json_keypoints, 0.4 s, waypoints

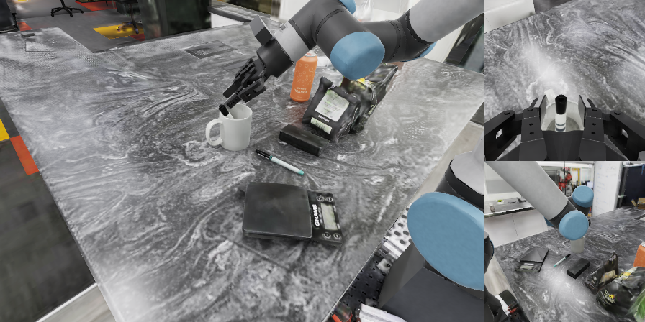R 555 7 138, 53 47 -71, 67 -74 1, 40. Camera 210 454 427, 42 -63 -65, -80 -59 5
{"arm": {"points": [491.6, -50.1, 223.0, 534.8, 28.8, 138.0, 575.2, -15.7, 138.6]}}

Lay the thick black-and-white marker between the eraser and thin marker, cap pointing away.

{"arm": {"points": [500.8, -37.8, 206.3, 545.3, 40.3, 121.3, 584.7, -4.4, 121.8]}}
